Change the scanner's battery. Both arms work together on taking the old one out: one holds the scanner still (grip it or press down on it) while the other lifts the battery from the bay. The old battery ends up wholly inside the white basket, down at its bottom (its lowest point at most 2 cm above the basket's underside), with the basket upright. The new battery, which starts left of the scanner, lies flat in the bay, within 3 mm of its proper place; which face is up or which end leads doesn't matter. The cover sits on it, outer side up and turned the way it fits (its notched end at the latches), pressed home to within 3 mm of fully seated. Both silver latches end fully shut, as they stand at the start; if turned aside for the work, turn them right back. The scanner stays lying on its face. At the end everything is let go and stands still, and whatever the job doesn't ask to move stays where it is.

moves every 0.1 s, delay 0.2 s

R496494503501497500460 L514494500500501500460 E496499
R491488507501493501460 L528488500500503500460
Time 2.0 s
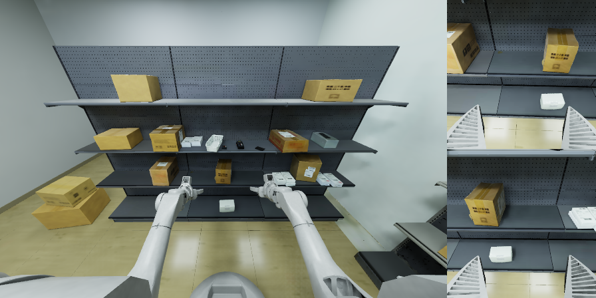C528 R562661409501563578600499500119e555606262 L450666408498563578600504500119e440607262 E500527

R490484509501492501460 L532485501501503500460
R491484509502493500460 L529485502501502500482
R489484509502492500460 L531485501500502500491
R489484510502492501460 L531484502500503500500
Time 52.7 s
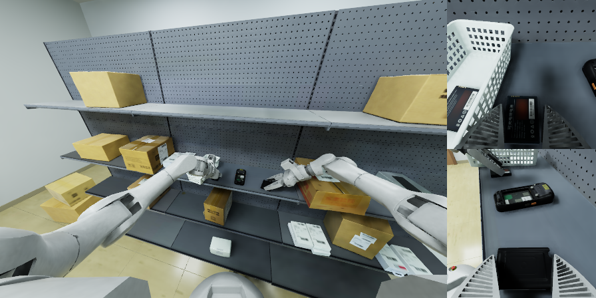C528 R568640397438569537550499586080e609574285 L489643423519569569595503470057e419570302 E500527

R501504501
R501505501e502496502
R501503501e503496501
R500500500 B500500500
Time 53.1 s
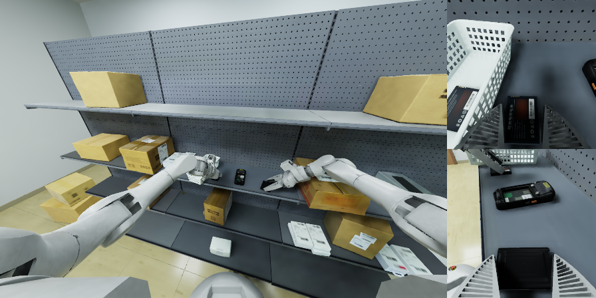C528 R567643397438569536550499587080e609574285 L489643423519569569595503470057e419570302 E500527

R500500500
hold
hold
hold
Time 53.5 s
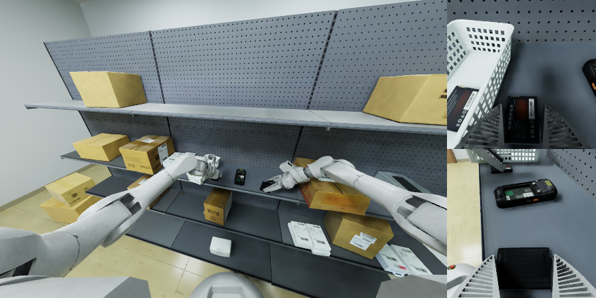C528 R567643397438569537550498587080e609574285 L489643423519569569595503470057e419570302 E500527

hold
R501500500499500500519
R501500500499500500519
R501500501500500500514
hold
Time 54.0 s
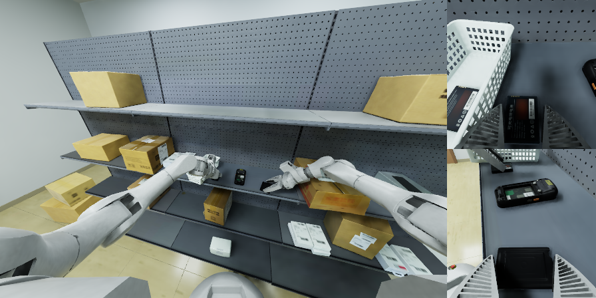C528 R567643396438570536550499587095e609574285 L489643423519569569595503470057e419570302 E500527

hold
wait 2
R499492501
R500485500
R501482500500504500500
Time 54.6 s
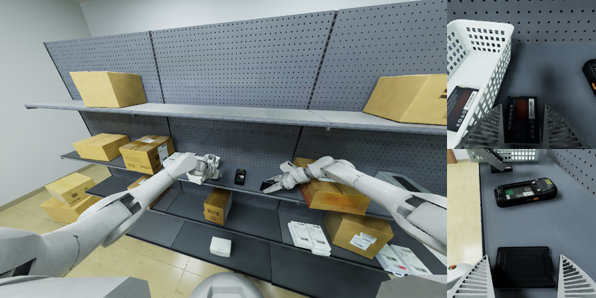C528 R567641397438570536550499587097e611573284 L489643423519569569595503470057e419570302 E500527

R501482501500508501500
R501490497500514501500
R502495495500518500500
R502506489499518499500
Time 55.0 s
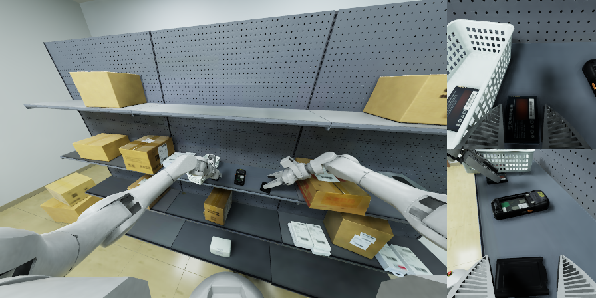C528 R566632400442567546560497580097e614572279 L489643423519569569595503470057e419570302 E500527

R501511489499518500500
R500512489499518500500
R499512489498518500500
R498511489499518501500
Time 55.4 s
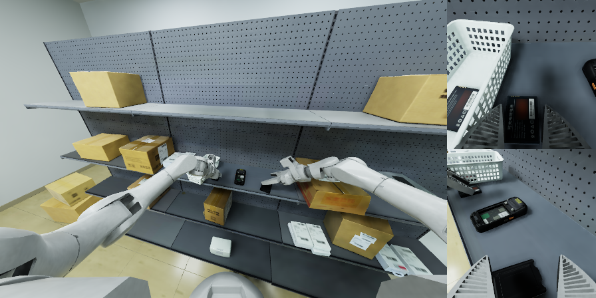C528 R567631400456566562579496561097e618574268 L489643423519569569595503470057e419570302 E500527

R496511490499518501500
R495512490499518501500
R494508492500518501500
R494507492500518502500
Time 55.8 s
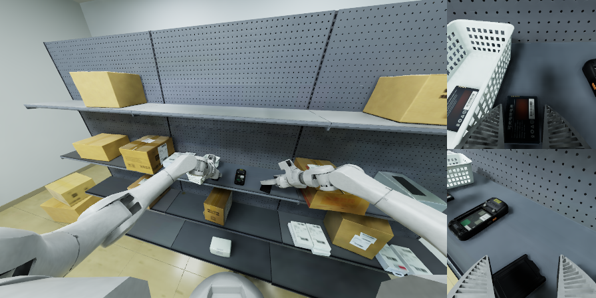C528 R568632400475564572593495536097e614581262 L489643423519569569595503470057e419570302 E500527

R493506493500518502500
R493505495500518502500
R493503496501518502500
R493503496501518502500
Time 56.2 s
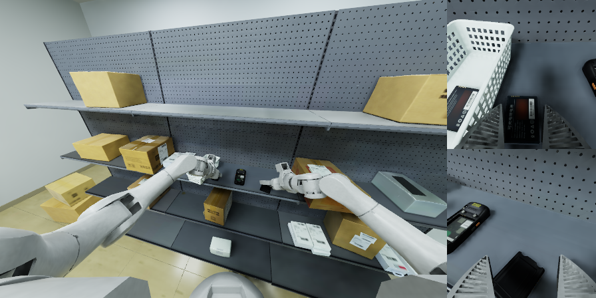C528 R569633399496563578599495509097e602592259 L489643423519569569595503470057e419570302 E500527

R491504495501518502500
R492501498502518503500e439522500
R495498501502519502500e434518501
R492507497501519503500
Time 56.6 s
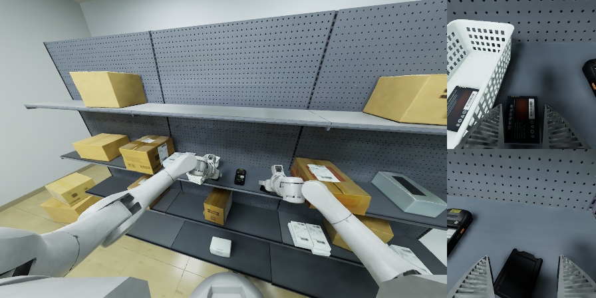C527 R569633399517560578598496482097e583601259 L489643423519569569595503470057e419570302 E500527

R492509498501518502500
R493510498501516503500e429499497
R491514496500514503500
R493515498500508502500
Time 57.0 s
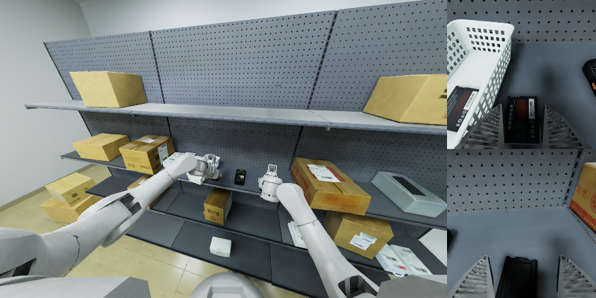C527 R569635399536559572590498457097e559604259 L489643423519569569595503470057e419570302 E500527

R495513500
R501510501e484497496
R501506500e480496496
R495510496
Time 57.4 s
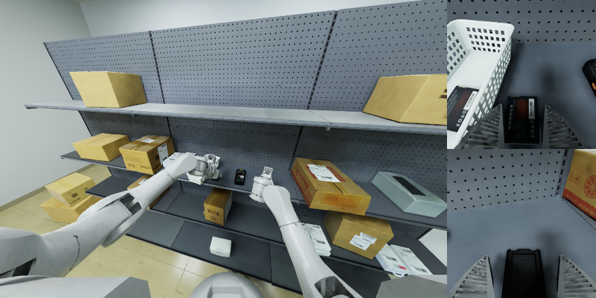C527 R568639400541558570587499450097e547603258 L489643423519569569595503470057e419570302 E500527

R498509496
R501509497
R502507498e486496496
R502506498e483496496
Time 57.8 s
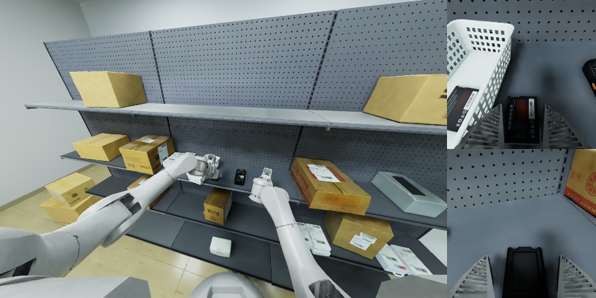C527 R568641400541559570587499450097e542602257 L489643423519569569595503470057e419570302 E500527

R496509496
R499507497
R501506497
R502504498
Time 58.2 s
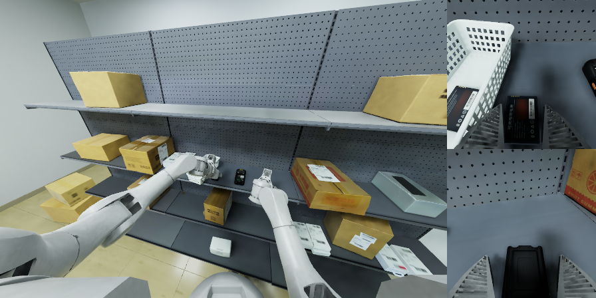C527 R567642400540559570587500451097e540601257 L489643423519569569595503470057e419570302 E500527

R502503498
R502502498
R502502498
R502501499
hold
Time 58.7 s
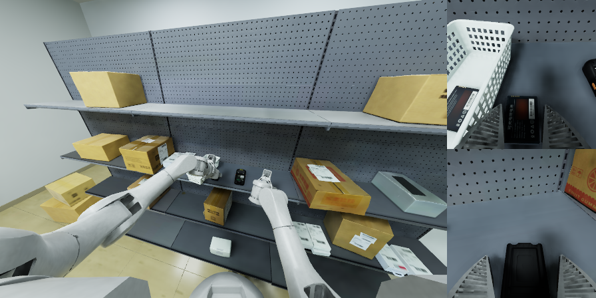C527 R567643399540559570587499451097e540601256 L489643423519569569595503470057e419570302 E500527

hold
hold
R500500500500500500460 L500500500500500500477
R500499500500500500460 L500500500500500500477
R500500500500500500465 L500500500500500500491
